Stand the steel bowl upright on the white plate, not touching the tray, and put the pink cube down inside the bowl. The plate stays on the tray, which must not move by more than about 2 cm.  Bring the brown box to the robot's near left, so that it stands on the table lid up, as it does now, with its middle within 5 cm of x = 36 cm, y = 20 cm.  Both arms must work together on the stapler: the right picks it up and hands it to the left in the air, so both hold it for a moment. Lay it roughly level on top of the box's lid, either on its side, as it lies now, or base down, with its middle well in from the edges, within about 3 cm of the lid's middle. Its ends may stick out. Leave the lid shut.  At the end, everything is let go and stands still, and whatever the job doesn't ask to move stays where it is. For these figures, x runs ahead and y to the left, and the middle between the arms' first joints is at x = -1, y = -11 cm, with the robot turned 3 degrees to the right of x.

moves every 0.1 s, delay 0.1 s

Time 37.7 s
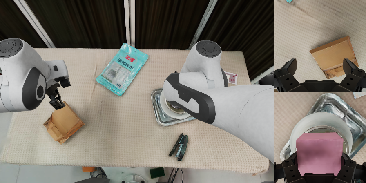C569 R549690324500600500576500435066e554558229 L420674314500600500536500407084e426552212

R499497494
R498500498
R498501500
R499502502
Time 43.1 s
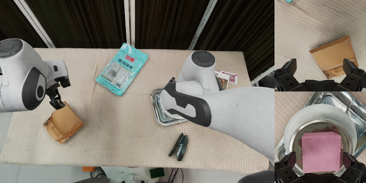C569 R547697321500600500576500435085e554559232 L420674314500600500536500407084e426552212

R501484451492494505500
R502495445491493506500
R501499444491493507500
R500500448491493507500
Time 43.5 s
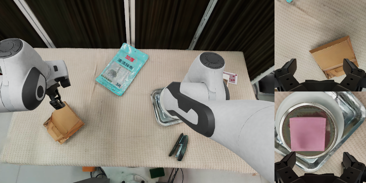C569 R548692309496600493579498438085e551555222 L420674314500600500536500407084e426552212

R500501448492493507500
R500502448492493507500
R501503450492494507500
R501505452492494508500
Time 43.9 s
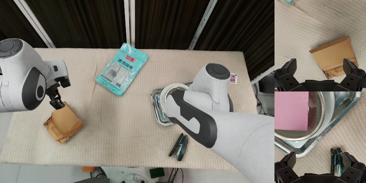C569 R548694295492598484582497443085e550554216 L420674314500600500536500407084e426552212

R501506457493494508500
R500506462494494507500
R499505468495495506500
R498502476496496506500
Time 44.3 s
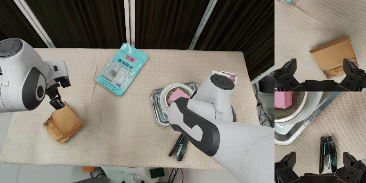C569 R549697283489597477585497447085e549553213 L420674314500600500536500407084e426552212

R497503482496497506500
R497503486496497506500
R497504488497498505500
R497505489497498505500
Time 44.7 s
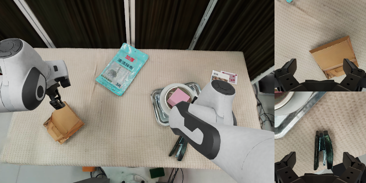C569 R549699278488596474586497449085e549553213 L420674314500600500536500407084e426552212

R497506490497498505500
R497507491497498506500
R497508492497498506500
R497507495497498506500
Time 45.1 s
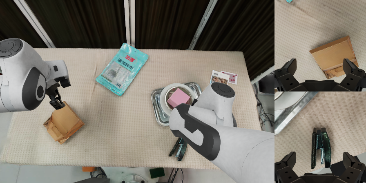C569 R550701275487595472587497451085e549553213 L420674314500600500536500407084e426552212

R496505497498499505500
R496504499498499505500
R496502500499499504500
R496502501499499504500
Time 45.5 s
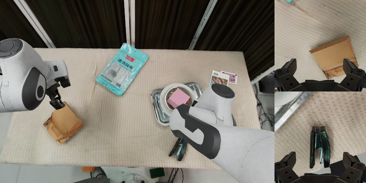C569 R550702274487595471587497451085e550553214 L420674314500600500536500407084e426552212

R497502501499499504500
R497502501499500504500
R498501501499500503500
R498500502
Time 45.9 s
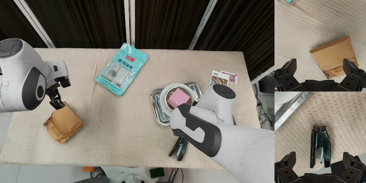C569 R549702274484594471587500451085e550553215 L420674314500600500536500407084e426552212

R498499502
R498498501
R498498500
R499499500
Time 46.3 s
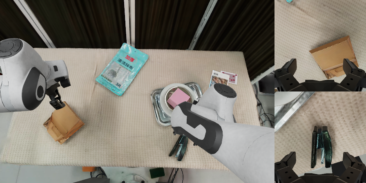C569 R549702274483594470587500451085e550554216 L420674314500600500536500407084e426552212

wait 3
R501505501
R501510503
R501516503
R501522503
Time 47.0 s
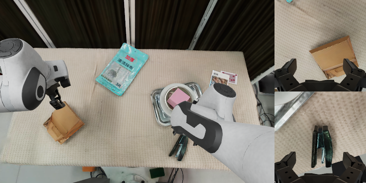C569 R548703274483594469587500451085e551554217 L420674314500600500536500407084e426552212

R502525502501499499495
R502527501501498499495
R503525501501498499495
R504524501501498498500
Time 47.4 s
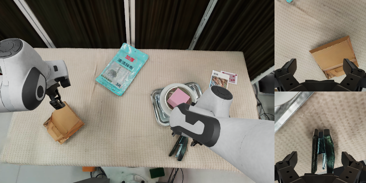C569 R548709274482593469587501451079e553556223 L420674314500600500536500407084e426552212

R504519502502498498500
R505515502502498498500
R505510502502498498500
R505506502502498498500
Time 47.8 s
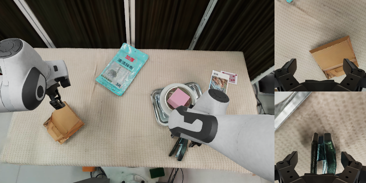C569 R548713273482593469587501451078e555557227 L420674314500600500536500407084e426552212

R506504503502498498460
R506503503502498498460
R506503503502498498460
R506503503502498498460
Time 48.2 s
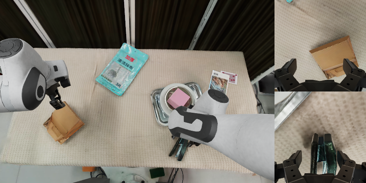C569 R548714273482593469588501452059e555557228 L420674314500600500536500407084e426552212

R504503502501499498460
R503503501501500499460
R502503500501500499460
R502503500501500499460
